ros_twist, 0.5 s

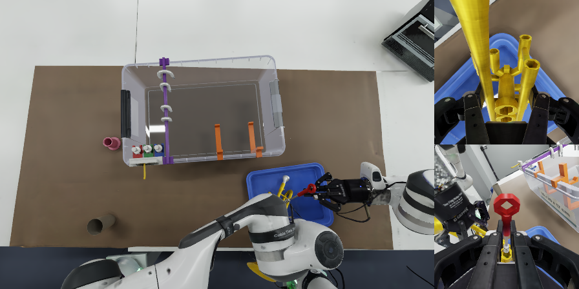R 393 -304 206, -7 98 -20, 90 -2 -44, 12. L 272 -205 123, -10 6 -99, 57 82 -1, 57. Camera 460 4 891, 13 -1 -99, 1 -100 1

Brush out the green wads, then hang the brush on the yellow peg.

right_twist: {linear: {x: -0.024, y: 0.016, z: -0.048}, angular: {x: 0.02, y: 0.01, z: -0.01}}
right_gripper: {position: 0.000}
left_twist: {linear: {x: 0.000, y: 0.000, z: 0.003}, angular: {x: 0.00, y: 0.00, z: 0.00}}
left_gripper: {position: 0.016}
